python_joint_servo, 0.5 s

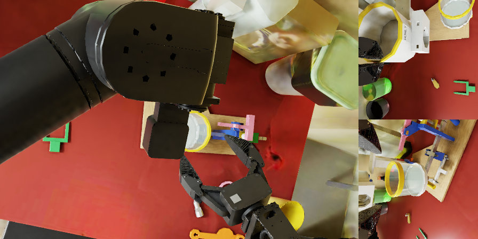R joints 56 -153 -41 -133 56 12 42, 426 28 194, 57 43 -70, -61 79 -1, 92. L joints -99 46 -90 -85 -15 -37 -82, 546 210 263, 25 5 -97, -21 98 0, 4. Camera 366 336 868, 12 -35 -93, 28 -89 37
right.servo_j([0.984, -2.668, -0.713, -2.327, 0.970, 0.211, 0.726])
right.gripper.move(0.092)
left.servo_j([-1.727, 0.806, -1.577, -1.487, -0.257, -0.640, -1.435])
left.gripper.move(0.004)

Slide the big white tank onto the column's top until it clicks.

left.servo_j([-1.723, 0.797, -1.577, -1.490, -0.263, -0.628, -1.432])
left.gripper.move(0.000)
